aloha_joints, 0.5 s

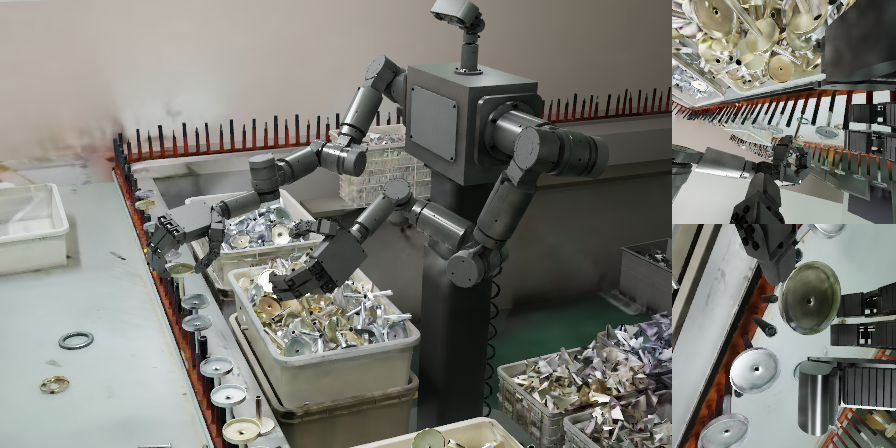R joints -52 112 -123 44 102 19 67, 687 -96 234, 13 -2 -99, -98 15 -13, 51, tips -58 -63 139, -75 -127 142, -47 -137 137, -6 -90 64. L joints -102 -110 -35 83 -121 90 -146, 470 82 298, 48 -88 -6, 48 32 -82, 89, tips -59 64 141, -77 162 130, -57 190 129, -11 105 32. Camera 940 1680 986, -32 -88 -34, -94 34 0
[-1.786, -1.914, -0.615, 1.447, -2.113, 1.566, -2.553, 0.69, -0.059, 0.064, 0.141, -0.077, 0.162, 0.130, -0.057, 0.190, 0.129, -0.011, 0.105, 0.032, -0.912, 1.953, -2.147, 0.771, 1.786, 0.328, 1.163, 0.41, -0.058, -0.063, 0.139, -0.075, -0.127, 0.142, -0.047, -0.137, 0.137, -0.006, -0.090, 0.064]

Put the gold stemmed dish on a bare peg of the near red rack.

[-1.786, -1.914, -0.615, 1.447, -2.113, 1.566, -2.553, 0.72, -0.059, 0.064, 0.140, -0.077, 0.161, 0.130, -0.057, 0.190, 0.129, -0.011, 0.105, 0.032, -0.907, 1.971, -2.120, 0.733, 1.711, 0.318, 1.220, 0.37, -0.058, -0.062, 0.139, -0.075, -0.127, 0.142, -0.047, -0.137, 0.137, -0.006, -0.090, 0.064]
